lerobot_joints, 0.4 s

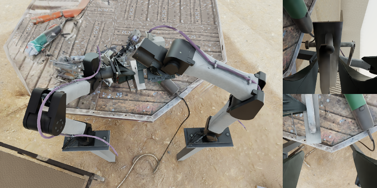R joints 66 90 102 -76 27 50, 186 -22 280, 58 16 -80, 18 -98 -7, 87. L joints -15 78 32 24 53 -68, 264 70 184, 34 -91 -23, 2 -24 97, 34. Camera -198 24 862, 46 0 -89, -3 -100 -2
{"right_j1.pos": 65.7, "right_j2.pos": 90.2, "right_j3.pos": 102.5, "right_j4.pos": -76.4, "right_j5.pos": 27.5, "right_j6.pos": 50.0, "right_grip.pos": 100, "left_j1.pos": -14.7, "left_j2.pos": 78.5, "left_j3.pos": 32.3, "left_j4.pos": 23.6, "left_j5.pos": 52.6, "left_j6.pos": -68.1, "left_grip.pos": 40}

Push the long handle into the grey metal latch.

{"right_j1.pos": 68.0, "right_j2.pos": 92.5, "right_j3.pos": 101.1, "right_j4.pos": -72.5, "right_j5.pos": 30.2, "right_j6.pos": 52.5, "right_grip.pos": 100, "left_j1.pos": -14.8, "left_j2.pos": 83.1, "left_j3.pos": 31.4, "left_j4.pos": 38.3, "left_j5.pos": 56.6, "left_j6.pos": -78.4, "left_grip.pos": 0}
